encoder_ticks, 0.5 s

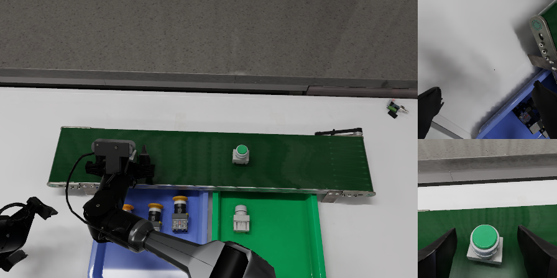R joints 66 147 -123 -68 61 99, 405 166 108, 89 -3 -46, -4 -100 -1, 66. L joints 33 76 -32 -28 46 -2, 216 334 93, 31 -19 -93, 75 -56 36, 99. Camera 17 -7 871, 48 -1 -88, 1 -100 2
2800,3716,652,1279,2743,3178,66,2429,2914,1684,1725,2572,2025,99

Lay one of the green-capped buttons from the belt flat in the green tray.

2799,3712,645,1287,2739,3170,66,2429,2914,1684,1725,2572,2025,100
